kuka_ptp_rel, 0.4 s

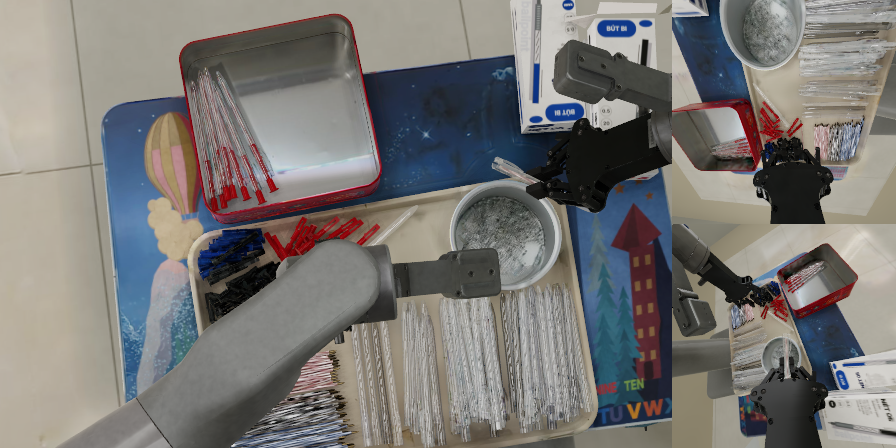R joints 29 47 -61 -67 29 7 61, 341 -169 137, -9 71 -70, 93 -18 -31, 9. L joints -14 17 63 -93 59 58 -71, 269 42 93, 11 -1 -99, -99 -1 -11, 12. Camera 158 52 1198, 15 -2 -99, -11 -99 0

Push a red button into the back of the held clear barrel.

R: PTP_REL {A1 0.09, A2 -0.12, A3 -0.02, A4 0.19, A5 -0.08, A6 0.00, A7 0.10}
R: GRIP(0.0)
L: PTP_REL {A1 5.78, A2 -0.64, A3 -6.31, A4 8.54, A5 -5.92, A6 -5.46, A7 7.40}
L: GRIP(11.4)
